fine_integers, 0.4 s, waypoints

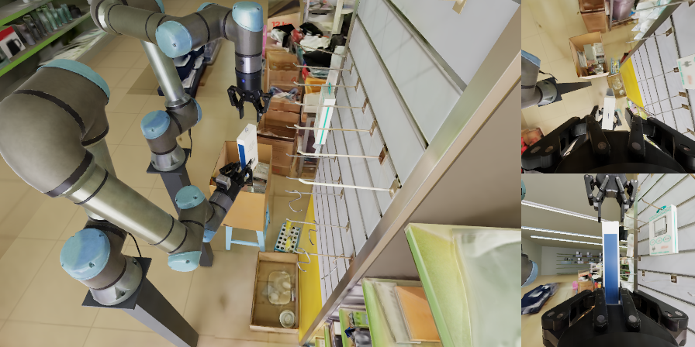R 381 126 1319, 37 92 11, 93 -37 0, 25. L 398 164 1491, 0 0 -100, 96 -30 0, 56. Camera 477 -543 2009, -4 66 -75, 100 7 0
38104,12561,131858,-13835,-9425,-15490,2505,39755,16415,149143,25275,18637,31,5643

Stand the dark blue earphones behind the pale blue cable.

38091,12563,131853,-13759,-9491,-15385,4,39229,14893,150220,26071,17508,28,5632
